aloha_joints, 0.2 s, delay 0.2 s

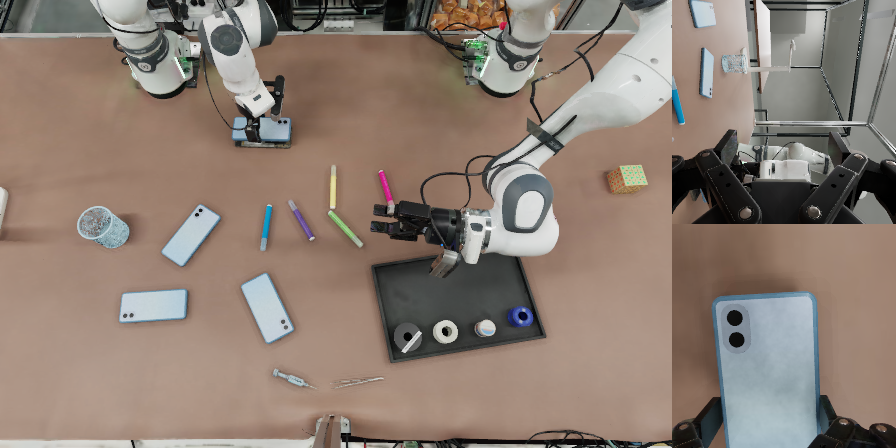R joints -52 -17 119 -157 47 160 -63, 199 -213 35, -1 1 -100, 100 -4 -1, 77. L joints 24 46 -51 -103 -72 123 46, 569 91 288, -13 -99 0, 0 0 100, 84. Camera 861 30 1063, -34 -1 -94, -1 100 -1
[0.414, 0.801, -0.889, -1.805, -1.258, 2.140, 0.799, 0.99, -0.908, -0.299, 2.084, -2.746, 0.824, 2.784, -1.102, 0.91]

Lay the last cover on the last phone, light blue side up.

[0.414, 0.801, -0.889, -1.805, -1.258, 2.140, 0.799, 1.00, -0.934, -0.311, 2.110, -2.739, 0.846, 2.780, -1.120, 0.60]
